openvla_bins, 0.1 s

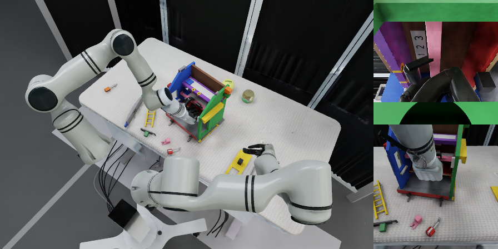R 237 95 947, -69 -34 64, 72 -16 68, 34, tips -17 95 113, -33 123 135, -29 87 77, -41 86 60, -60 81 54. L 32 -109 1084, 24 -81 54, 0 56 83, 11, tips 14 97 105, 40 108 134, 36 84 80, 48 85 63, 64 81 53. Camera 976, 0 -55 -83

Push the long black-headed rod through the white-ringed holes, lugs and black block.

128 128 128 128 128 128 85 128 128 128 128 128 128 128 128 128 128 128 128 128 128 128 130 127 129 129 129 126 0 128 128 128 128 128 128 128 128 128 128 128 128 128 128 128
